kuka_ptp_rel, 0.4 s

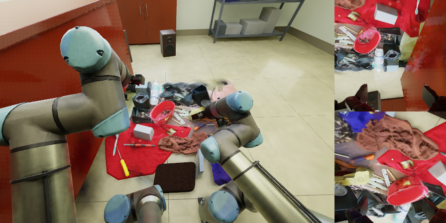R joints -62 -54 -125 -56 87 9, 400 -185 330, 52 23 -82, -33 94 5, 88. L joints -75 -55 -94 -77 84 15, 374 159 582, 71 8 -70, -1 99 10, 88. Camera -80 -2 889, 68 0 -73, -2 -100 -2

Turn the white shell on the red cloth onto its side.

R: PTP_REL {A1 3.81, A2 -10.43, A3 -6.96, A4 20.56, A5 7.07, A6 -9.28}
L: PTP_REL {A1 -0.16, A2 0.03, A3 8.71, A4 0.66, A5 0.20, A6 -0.09}
